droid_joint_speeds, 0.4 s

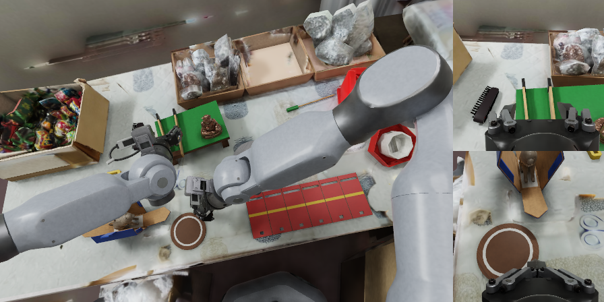R joints -145 -68 83 106 92 -24 4, 386 95 24, 13 51 -85, 97 -24 0, 0. L joints 143 55 -88 -105 -125 -10 -57, 628 107 136, 78 -2 -62, -1 -100 1, 67. Camera 137 -56 851, 45 0 -89, -27 -95 -14

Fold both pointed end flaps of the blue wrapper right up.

[-0.07, -0.18, -0.03, -0.22, 0.02, 0.06, -0.05, 1.00, -0.38, -0.97, 0.35, -0.33, 0.61, 0.58, 0.93, 0.24]
